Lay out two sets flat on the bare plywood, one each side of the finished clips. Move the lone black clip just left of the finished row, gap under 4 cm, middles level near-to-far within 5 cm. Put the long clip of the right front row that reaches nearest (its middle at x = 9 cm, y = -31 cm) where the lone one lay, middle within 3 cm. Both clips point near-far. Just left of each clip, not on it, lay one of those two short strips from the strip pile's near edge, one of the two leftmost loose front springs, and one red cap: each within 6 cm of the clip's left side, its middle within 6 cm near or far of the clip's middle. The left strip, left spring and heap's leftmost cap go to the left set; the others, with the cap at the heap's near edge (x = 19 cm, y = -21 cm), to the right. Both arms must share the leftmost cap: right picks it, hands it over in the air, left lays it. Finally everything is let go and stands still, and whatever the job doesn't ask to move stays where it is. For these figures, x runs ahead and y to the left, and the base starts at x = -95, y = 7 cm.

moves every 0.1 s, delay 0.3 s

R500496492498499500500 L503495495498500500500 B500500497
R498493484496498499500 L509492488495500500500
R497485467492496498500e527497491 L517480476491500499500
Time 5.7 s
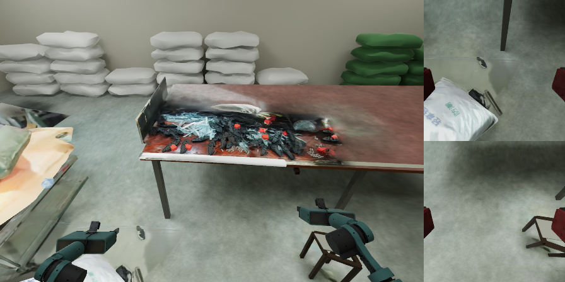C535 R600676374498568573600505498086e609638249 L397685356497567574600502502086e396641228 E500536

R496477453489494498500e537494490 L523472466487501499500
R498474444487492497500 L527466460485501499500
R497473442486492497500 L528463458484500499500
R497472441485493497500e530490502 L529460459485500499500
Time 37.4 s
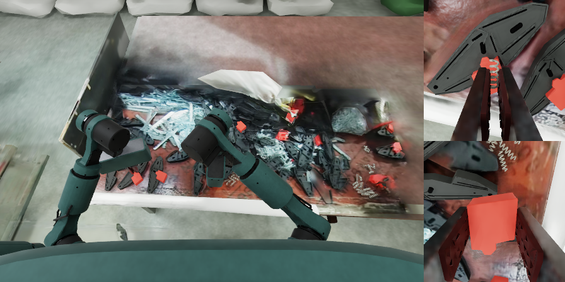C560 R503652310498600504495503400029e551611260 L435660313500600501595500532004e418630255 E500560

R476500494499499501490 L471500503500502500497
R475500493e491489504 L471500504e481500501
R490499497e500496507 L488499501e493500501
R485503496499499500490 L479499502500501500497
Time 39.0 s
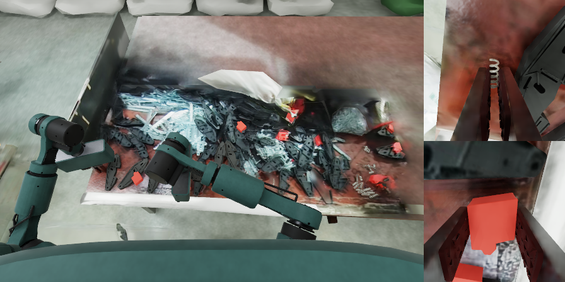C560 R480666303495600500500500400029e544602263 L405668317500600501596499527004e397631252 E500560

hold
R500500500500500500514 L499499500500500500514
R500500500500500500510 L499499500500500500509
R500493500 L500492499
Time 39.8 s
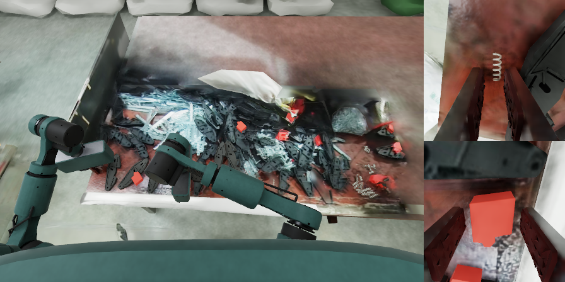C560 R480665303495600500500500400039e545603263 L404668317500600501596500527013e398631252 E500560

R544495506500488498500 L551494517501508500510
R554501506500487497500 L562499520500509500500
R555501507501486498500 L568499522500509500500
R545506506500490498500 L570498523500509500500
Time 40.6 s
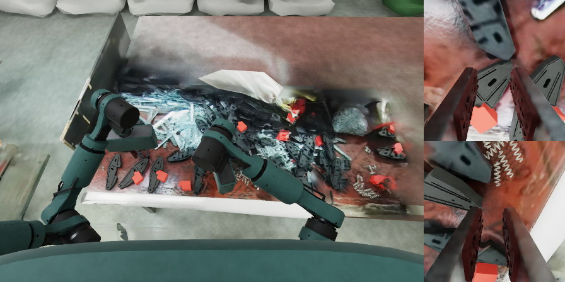C560 R509660307500600500526500404013e563615266 L443660329499600500600501509023e418623270 E500560

R501502500 L540503513500505500500
L525505508
L514506505
L506504502
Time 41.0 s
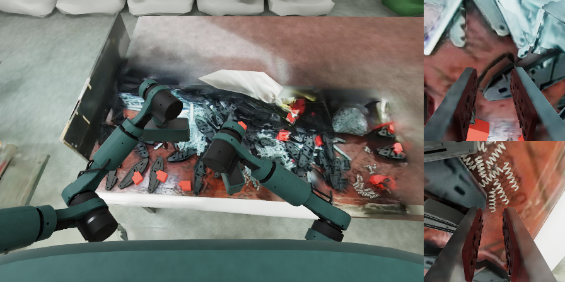C560 R514662308500600500527500404013e566617265 L467661337500600501600500497023e430615278 E500560

hold
hold
hold
hold
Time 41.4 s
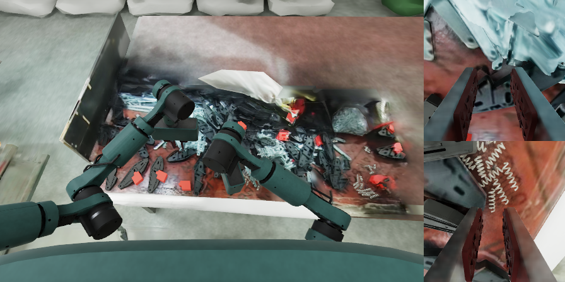C560 R514662307500600500527500404013e566617265 L472663339500600501600500496023e433612280 E500560

R500501500500503500487 L500507503500500500478
R499502500500507500487 L500513506500500500478
R499505499500515500500 L500513504500500500491
R498507499500522500500 L500511501
R497507498500523500500 L500507500
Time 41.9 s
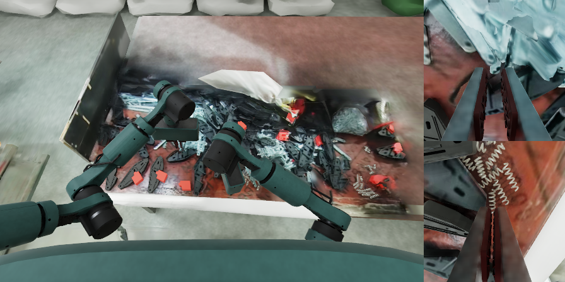C560 R514663308501600500525500403000e566618265 L472665340500600501600500496005e433612280 E500560

R497507498500522500500 L500502500
R498507498500517500500 L500500497
R498506499500512500500 L500500493
R499506500500507500500 L499500492
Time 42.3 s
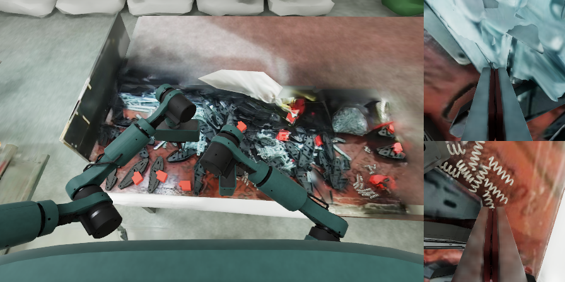C560 R513665307501600500493500400000e564618261 L473668341500600501600500496000e433612280 E500560

R500507500 L499501493
R500505499 L500505496
L500508499
L499505500
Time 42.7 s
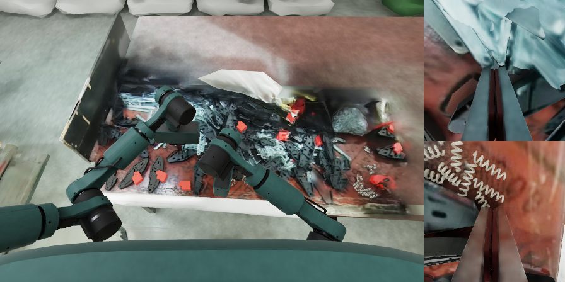C560 R512668307501600500478500402000e563618259 L473668339500600501600500495000e433613278 E500560

hold
hold
hold
hold
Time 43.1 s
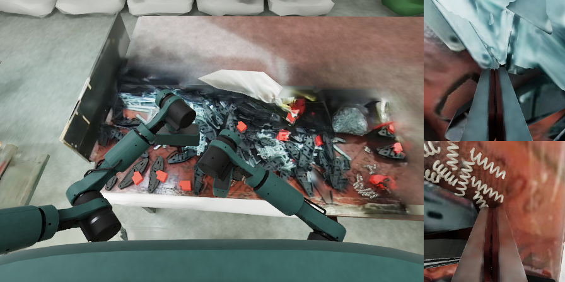C560 R512669307501600500478500402000e563619259 L473669338501600501600500495000e432614277 E500560

hold
R497500498 L497500500
R495500496 L495500499
R495500495 L494501499
R494501495 L494501499
R497501497 L497500499
hold
R500497500500495501500 L500496500
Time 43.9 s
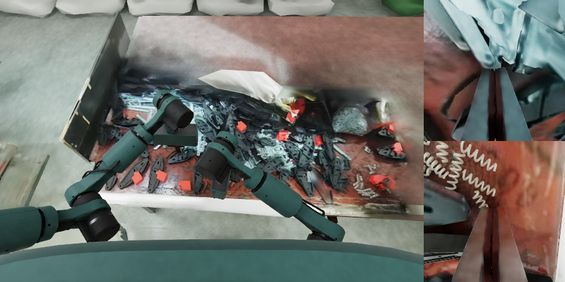C560 R510669306501600501478501402000e562618258 L471669338501600502600499496000e431615277 E500560

R500494500500491500500 L500493500
R500494500500476500500 L502495500500500500516
R500495500499462500500 L505499500500500500516
R501497501500470500500 L503500500500500500510
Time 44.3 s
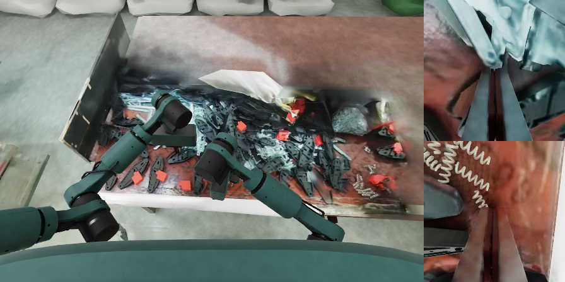C560 R510668305500600500482500402000e562618258 L470669337500600501600500496000e431615277 E500560

R500497501500481500500
R503499502500491500514
R505499505500499500513
R504500504500501500507
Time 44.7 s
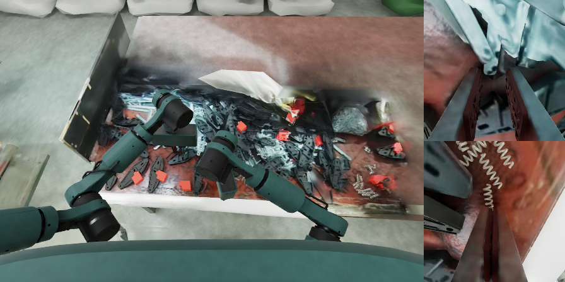C560 R510666305500600500525500403000e565618262 L471669337500600501600500496016e432615277 E500560

hold
hold
hold
hold
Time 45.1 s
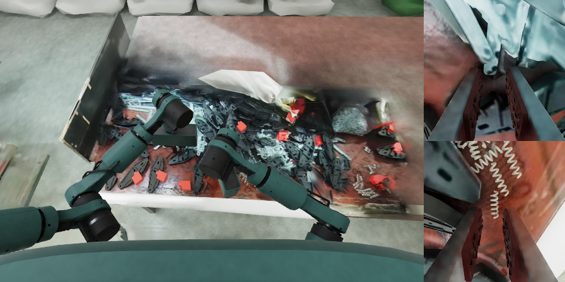C560 R511666306500600500529500404014e566618263 L471669337500600501600500496016e432615277 E500560

R498504498500498500500 L499502501
R496507497 L498504501
R497508498 L498505501
R499509500 L499505500
R500505500500499500487 L500503500
R500501500500499500487
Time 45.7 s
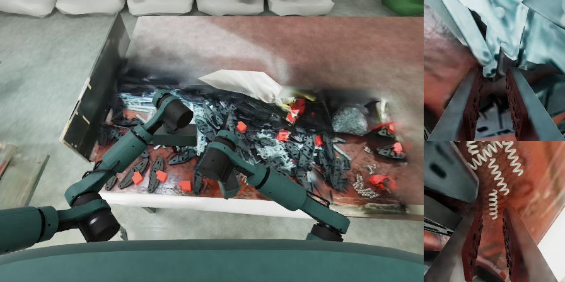C560 R510668305500600500530500405014e566618263 L471669338500600501600500496016e431615277 E500560

hold
hold
L500500500500500500491
L500500500500500500491
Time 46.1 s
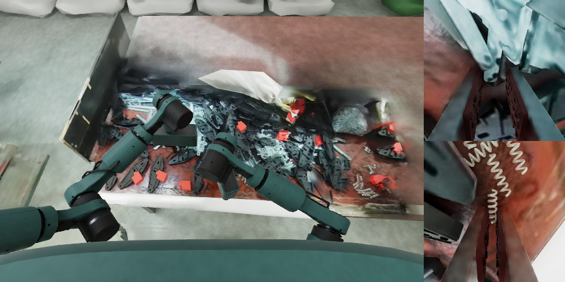C560 R510670305500600500531500405004e566618263 L471670338500600501600500496016e431615277 E500560

hold
hold
L501495500
L501490500
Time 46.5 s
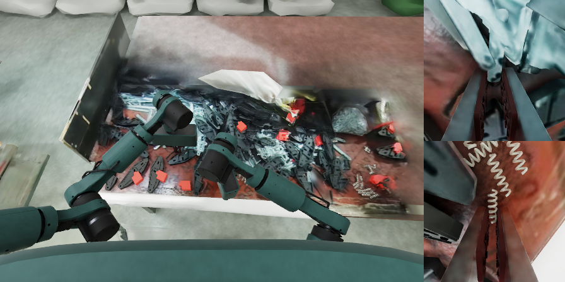C560 R510670305500600500531500405004e566618263 L471670338500600501600500496009e431615277 E500560

L501490500
L501490500
L506492491
L510494483
L510496481
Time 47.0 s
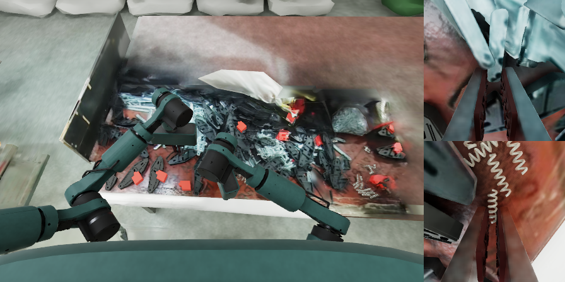C560 R510670305500600500531500405004e566618263 L470667338500600501600500496009e432615277 E500560

L509497484
L505498491
L502500497
hold
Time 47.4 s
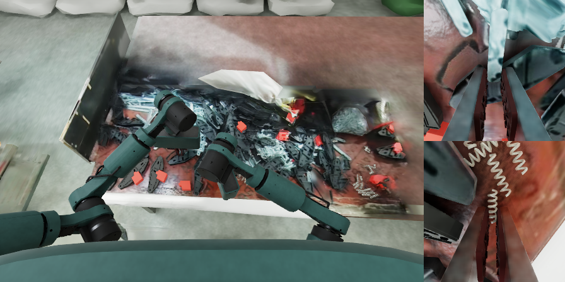C560 R510670305500600500531500405004e566618263 L474664332500600501600500496009e434616274 E500560

hold
R500493500 L499494500
R500485500 L499488500
R497478501500506500497 L489491498
R494474503500511500497 L479496496500499500500
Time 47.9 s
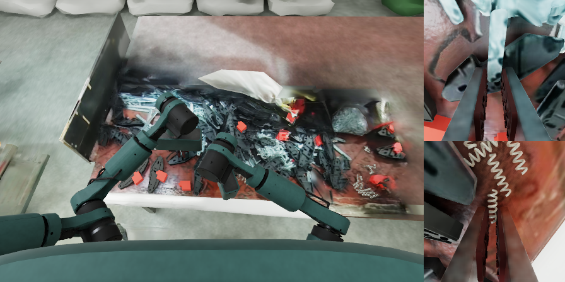C560 R510669305500600500531500405004e566618263 L475664330500600501600500496009e434616273 E500560

R487483507499522501497 L460500491500498500500
R482493510499533501497 L447501488500497500500
R477498512499541501497 L437502485500496501500
R473499514498547501497 L434501485500496500500
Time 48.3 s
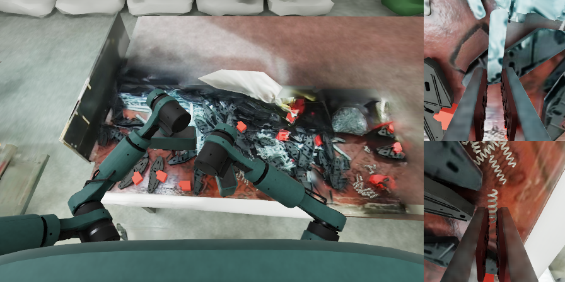C560 R508661306500600499518499402004e562615264 L469660329500600501600500497009e431618272 E500560

R472499514498549501497 L432502485499497500500
R472498514498549501497 L432501485500497501500
R473499514499548502497 L432501485500496501500
R473499515499548501497 L432501484499496500500
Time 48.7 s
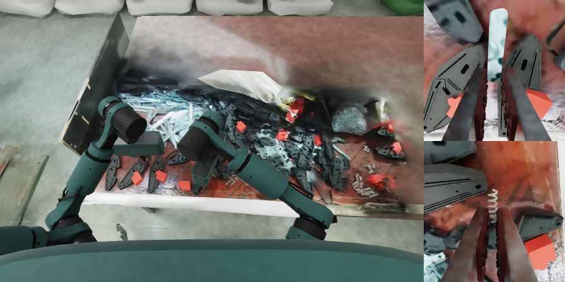C560 R499660312498600498454497411004e552608265 L442660323500600502600500502009e416626265 E500560

R477499512498541501497 L441501486500497500500
R480498510499534501497 L448501488500497500500
R485503508500525501497 L461504491
R489507506500517500497 L472507494
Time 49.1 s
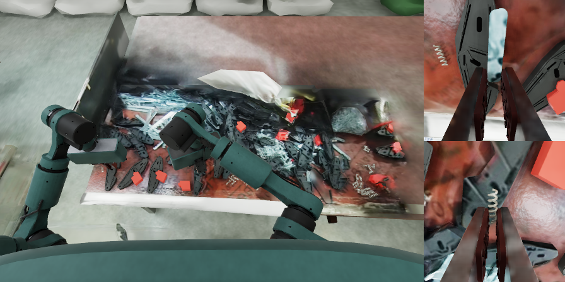C560 R487660318495600498407494465004e544599268 L414660317500600502600500507009e400630257 E500560

R495517503499510500497 L487515497e495503487
R498523501 L495522499e501504487
R500519499 L500519499
R501512500 L500512499
